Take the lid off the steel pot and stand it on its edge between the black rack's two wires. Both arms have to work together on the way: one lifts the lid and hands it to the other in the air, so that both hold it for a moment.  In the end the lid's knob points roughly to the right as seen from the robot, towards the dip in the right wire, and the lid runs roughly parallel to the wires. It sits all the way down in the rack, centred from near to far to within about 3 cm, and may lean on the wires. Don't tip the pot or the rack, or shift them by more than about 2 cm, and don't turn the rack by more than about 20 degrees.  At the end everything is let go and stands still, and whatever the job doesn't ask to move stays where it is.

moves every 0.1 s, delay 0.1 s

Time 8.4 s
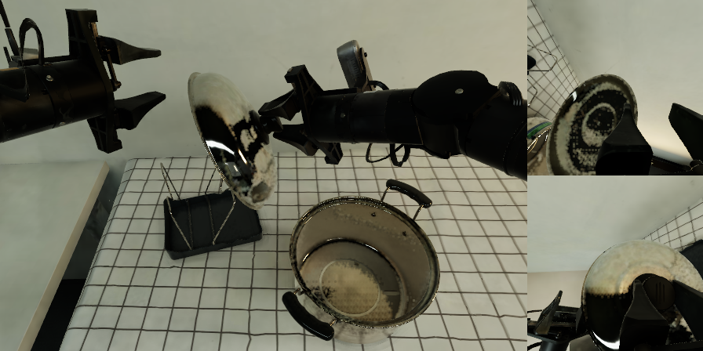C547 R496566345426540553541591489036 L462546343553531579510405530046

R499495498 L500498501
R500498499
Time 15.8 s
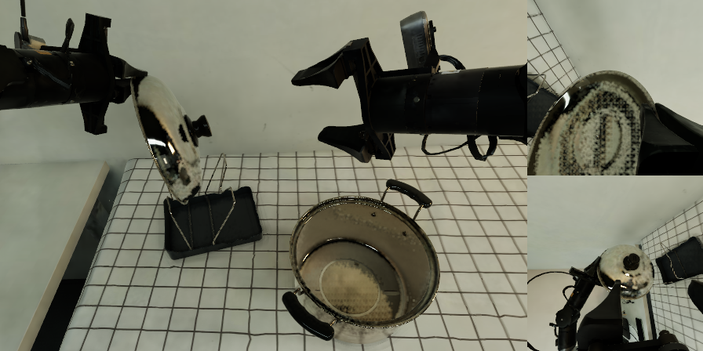C547 R508555335425538554539591490080 L449558361534548581527413540008

L493541503499502498493
L493543503498501498493
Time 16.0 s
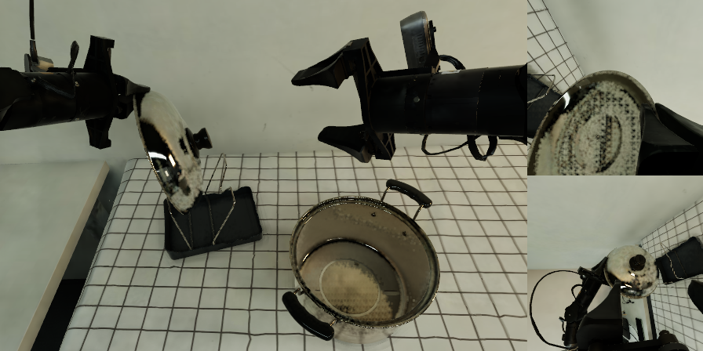C547 R508555335425538554539591490080 L448564361536548580526413541008

L493542502498501498493
L493543501498501497493
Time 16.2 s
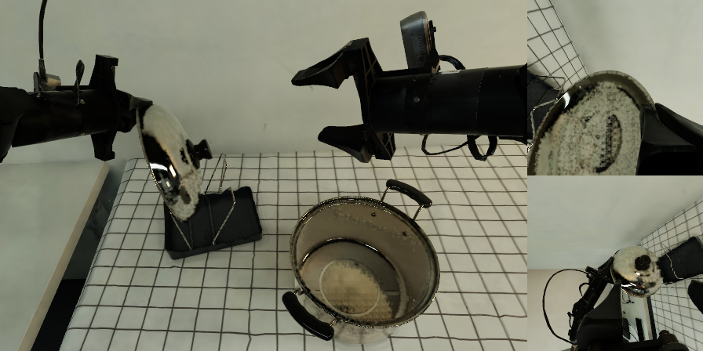C547 R508555335425538554539591490080 L446571361537549579526413542008

L494541501498501497493
L495537501498501498493
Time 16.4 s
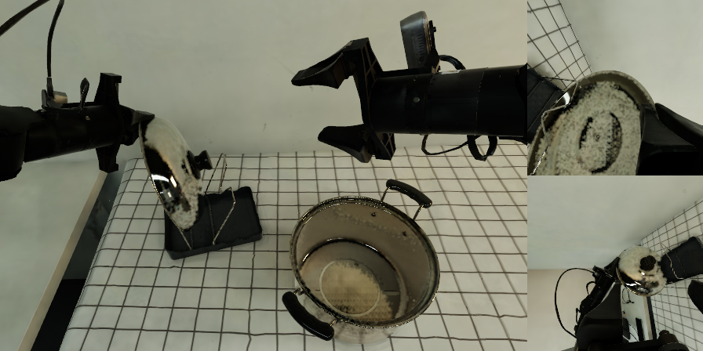C547 R508555335425538554539591490080 L445577362538549578525413542008

L497528500
L499523499498501499493
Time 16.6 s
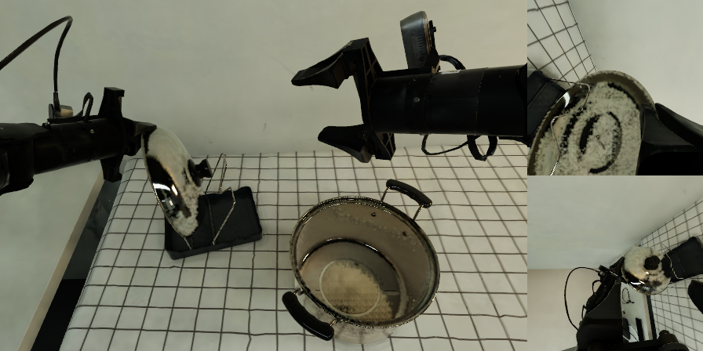C547 R508555335425538554539591490080 L444583362539549578524413543008

L501521498
L502520498
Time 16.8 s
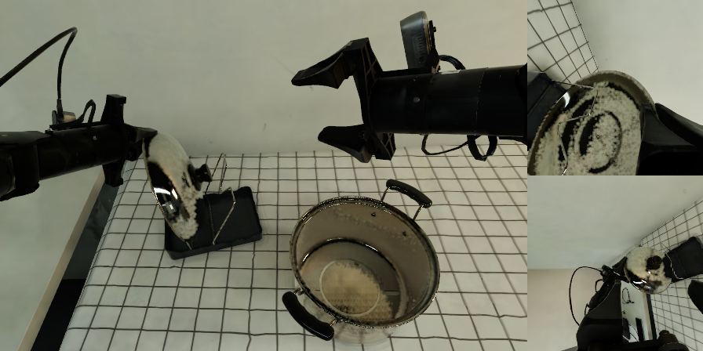C547 R508555335425538554539591490080 L444586363539550578524413543008

L502518497
L502514497
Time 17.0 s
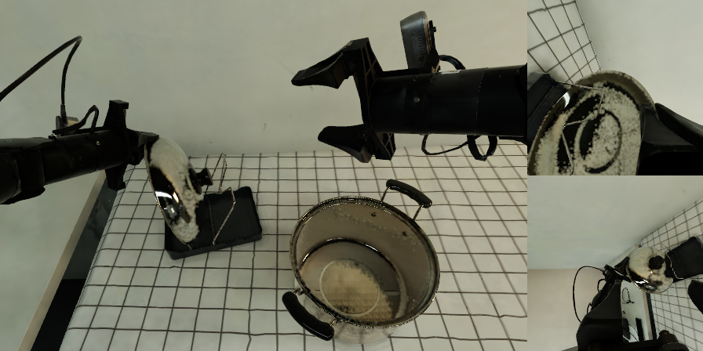C547 R508555335425538554539591490080 L443589363539550578524413544008

L502512497
L503512497498501498493
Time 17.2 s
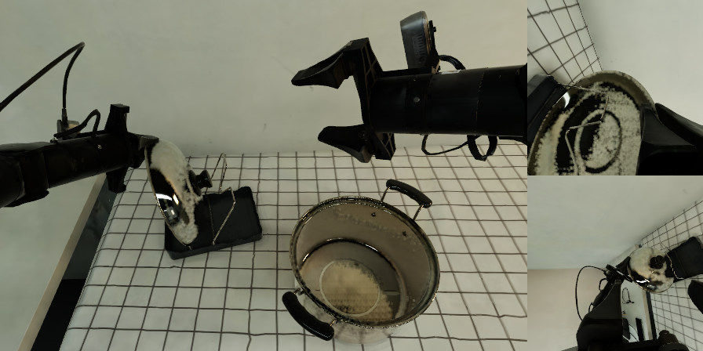C547 R508555335425538554539591490080 L443590363538550578524413544008

L503513496498501498493
L503514496498501498493
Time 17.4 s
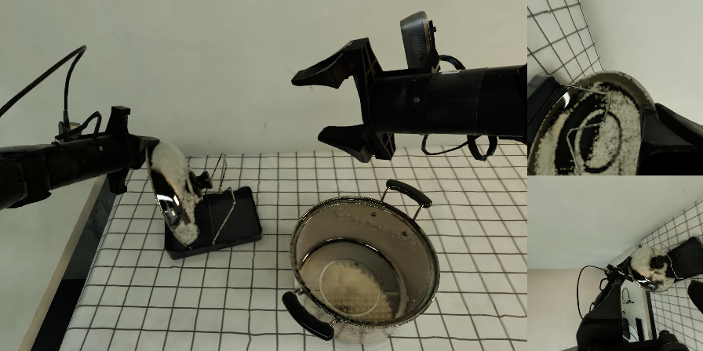C547 R508555335425538554539591490080 L443591363538550578524414544008

L503511496
L503508496
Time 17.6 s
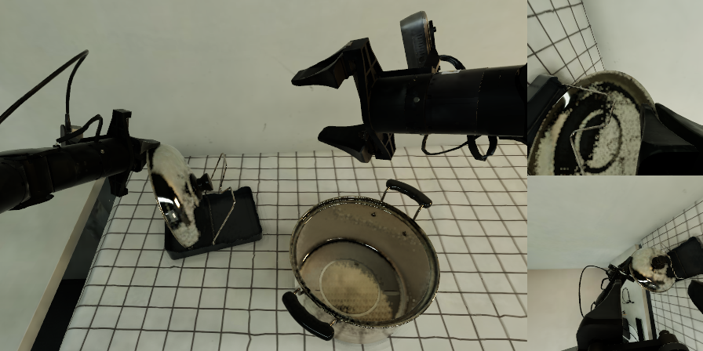C547 R508555335425538554539591490080 L443593363538550578524414544008

L504506496
L504507495
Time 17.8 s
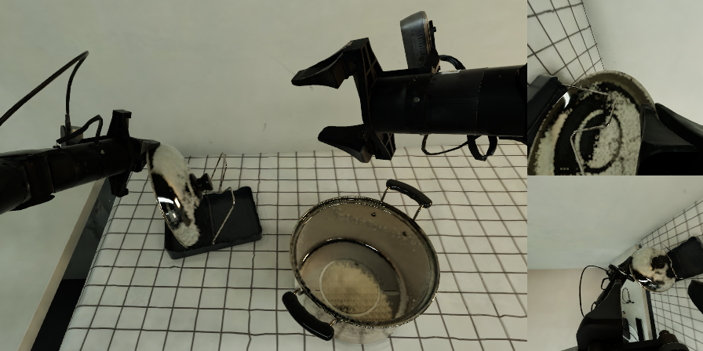C547 R509555335425538554539591490080 L443593363538550578524413544008

L504507495
L504507495
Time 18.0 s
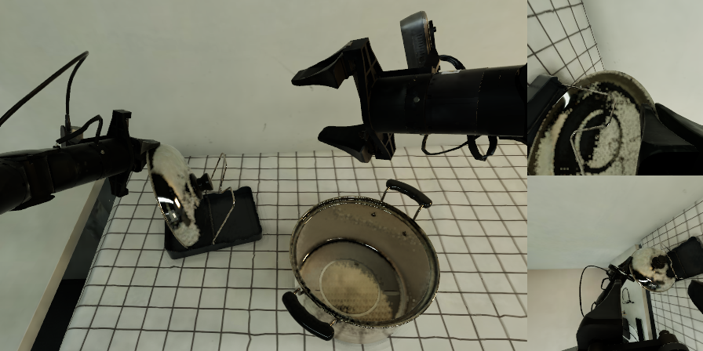C547 R509555335425538554539591490080 L443593363538550578523413544008

L504506496
L504506496
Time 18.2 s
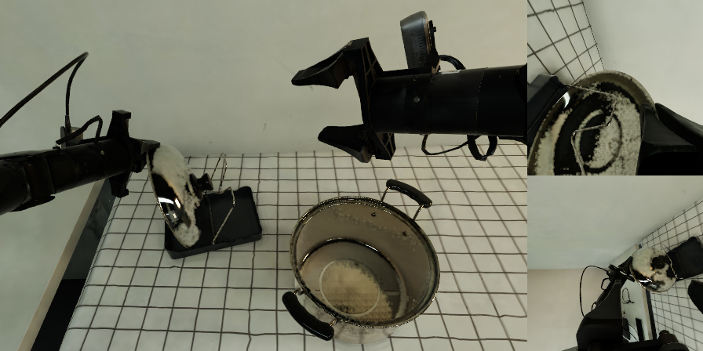C547 R509555335425538554539591490080 L443593363538550578523413544008

L503504497
L502503498
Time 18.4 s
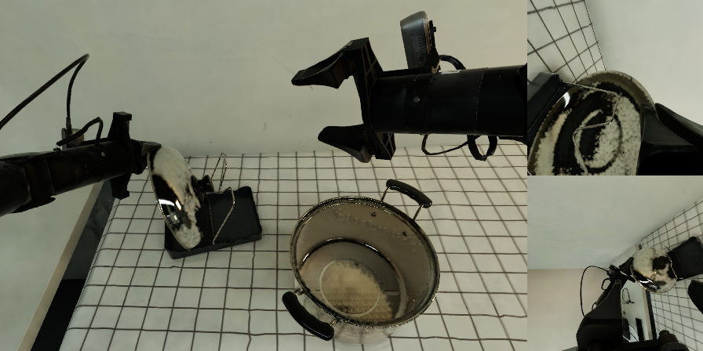C547 R509555335425538554539591490080 L443593363539550577523413545008

L501503499
L501503499
L501503499
L501502499499501500531
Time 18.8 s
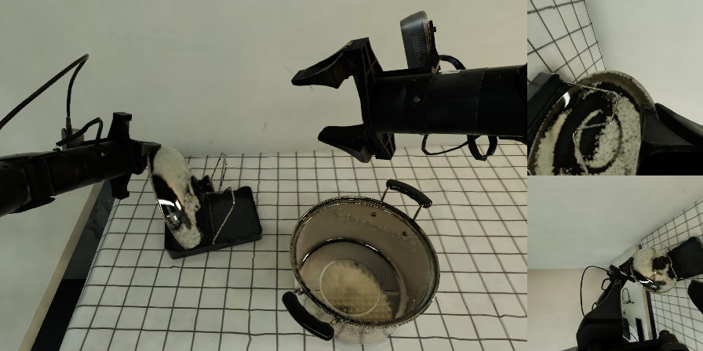C547 R509555335425538554539591490080 L443593363539550577523413545008

L500502499499501500531
L500501500499500500522
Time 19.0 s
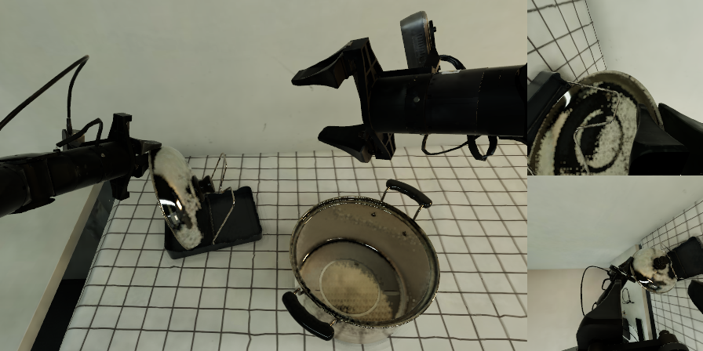C547 R509555335425538554539591490080 L443594362540551577522414545025

L499498501
L499497501
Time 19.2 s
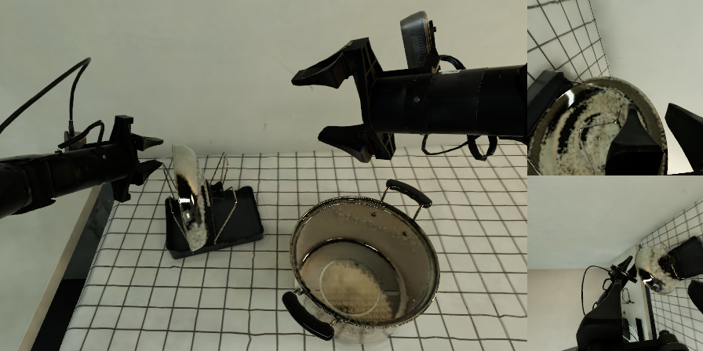C547 R509555335425538554539591490080 L444595362540551576522414546038

L498497502
L498497502
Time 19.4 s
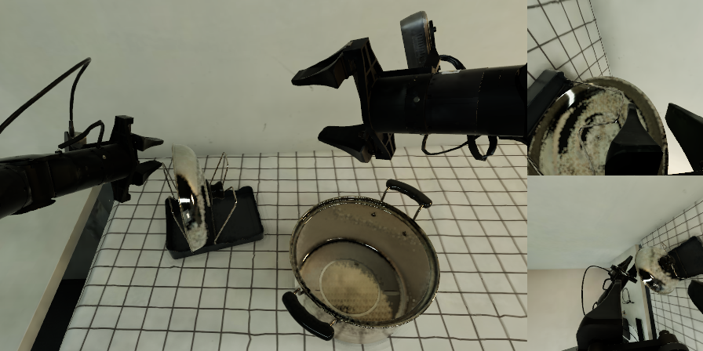C547 R509555335425538554539591490080 L444595362540551576523414546038

L499494502
L499491501
L496486491
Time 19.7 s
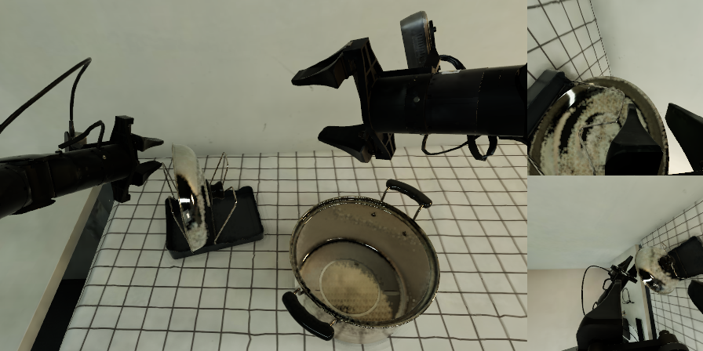C547 R509555335425538554539591490080 L444595362540552576523414547038

L494481481
L493479472
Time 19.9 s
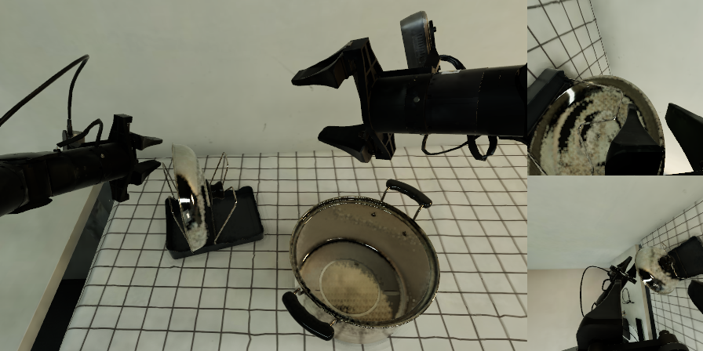C547 R509555335425538554539591490080 L443593360540552576523414546038

L494483469
L495486471
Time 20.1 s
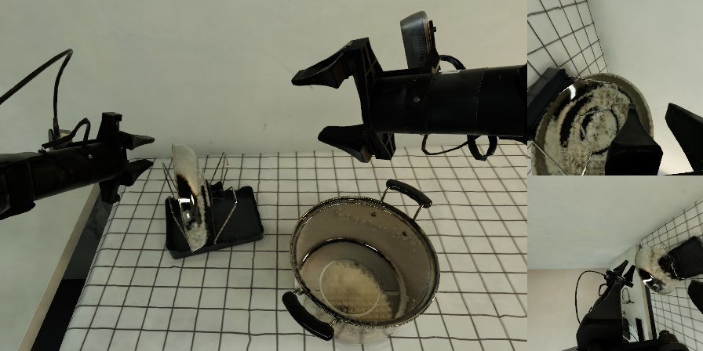C547 R509555335425538554539591490080 L442589356539551577523414545038

L496489476
L498493484
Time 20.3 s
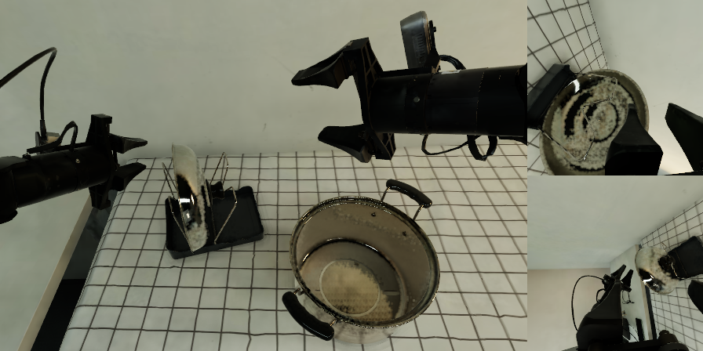C547 R509555335425538554539591490080 L441587352539551577523414545038

L499494487
L499495487
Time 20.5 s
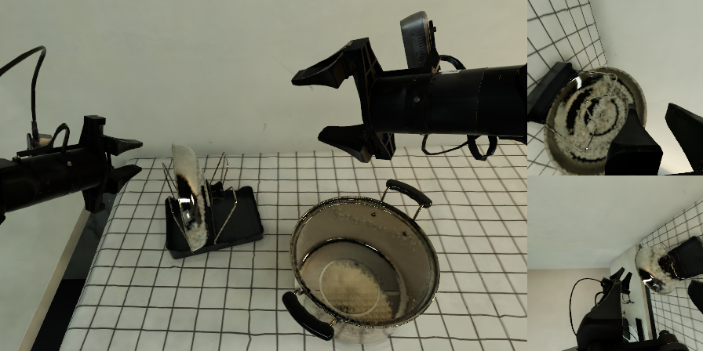C547 R509555335425538554539591490080 L440586350539551577523414545038

L499495487
L499495489
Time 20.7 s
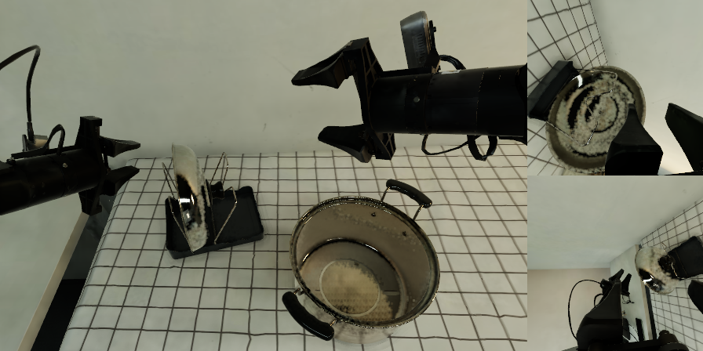C547 R509555335425538554539591490080 L440585348539551577523414545038

L499496490
L499496490
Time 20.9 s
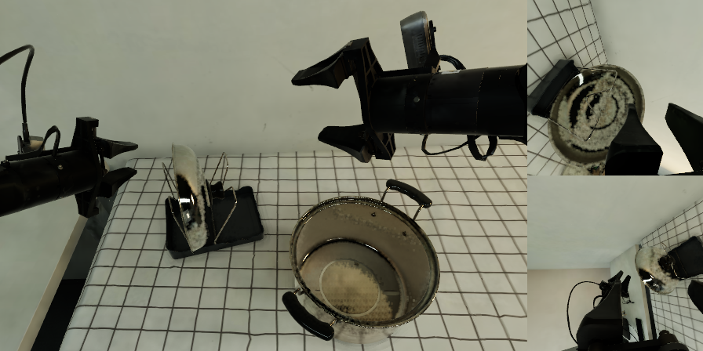C547 R509555335425538554539591490080 L439584346539551577523414545038

L499496489
L500497492
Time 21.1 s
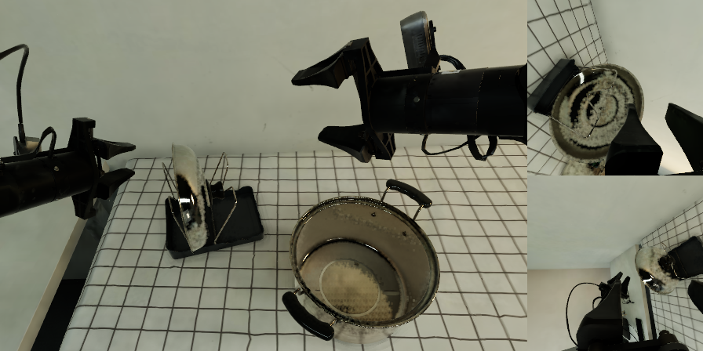C547 R509555335425538554539591490080 L439583345539551577523414545038

L500499494
L501500496
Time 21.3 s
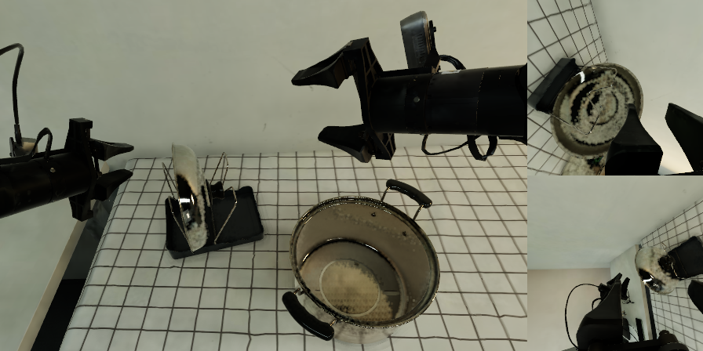C547 R509555335425538554539591490080 L439583344539551577523414545038

L501500497
L500500498
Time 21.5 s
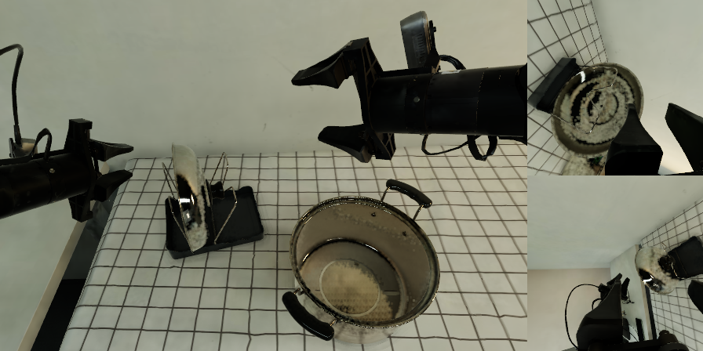C547 R509555335425538554539591490080 L439583344540551577523414545038

L501499498
L500500498
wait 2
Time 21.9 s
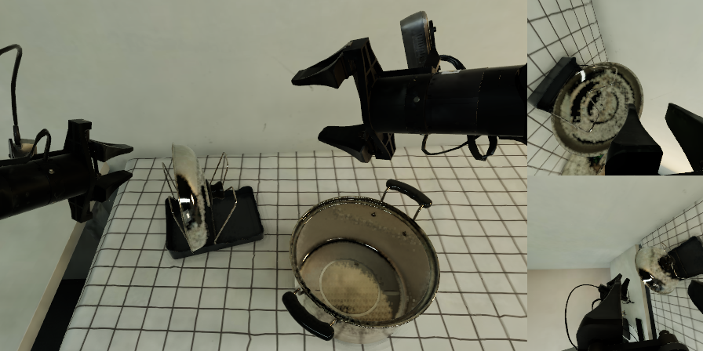C547 R509555335425538554539591490080 L439583343540551577523414545038

hold
hold
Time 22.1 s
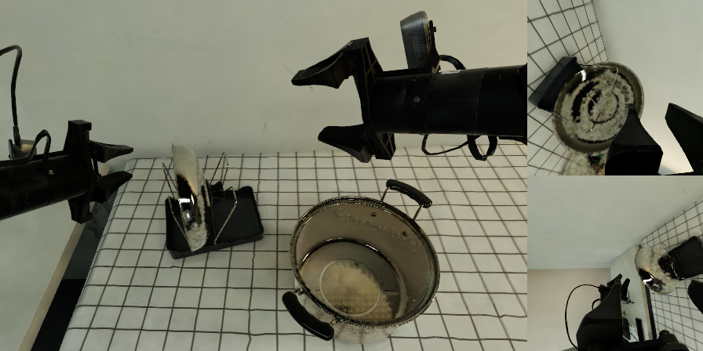C547 R509555335425538554539591490080 L439583343540551576522414545038

hold
hold
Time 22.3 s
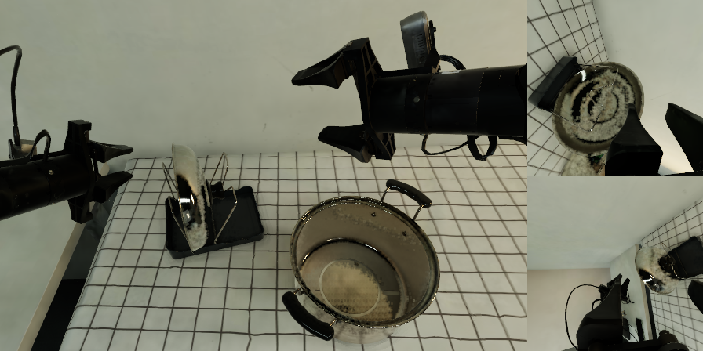C547 R509555335425538554539591490080 L439583343540551576522414545038

hold
hold
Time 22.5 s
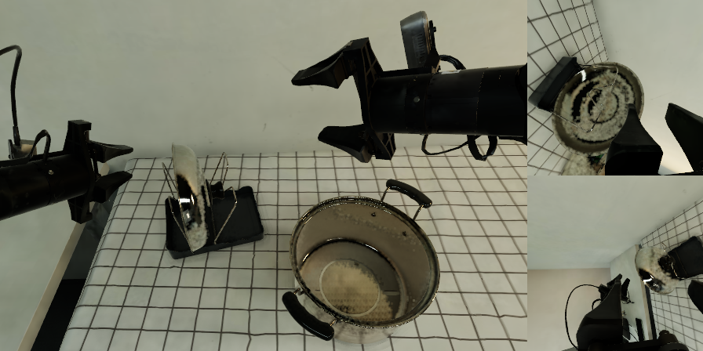C547 R509555335425538554539591490080 L439583343540551576522414545038

hold
hold
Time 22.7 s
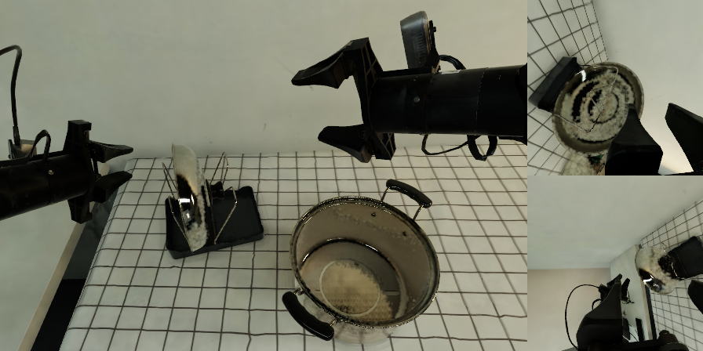C547 R509555335425538554539591490080 L439583343540551576523414545038

hold
hold
